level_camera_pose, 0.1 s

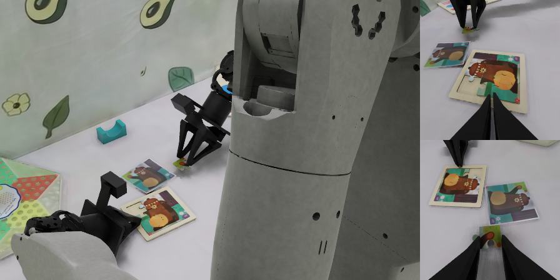R -48 789 981, -53 68 -50, -63 9 77, 28. L -140 806 807, 61 45 65, 73 1 -69, 4. Camera 823, 0 61 80, 100 0 0
R488697495447568450437509577028 L465701452561545565573501431004

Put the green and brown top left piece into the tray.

R482696489444568452441508580025 L465702451561546565573500432004
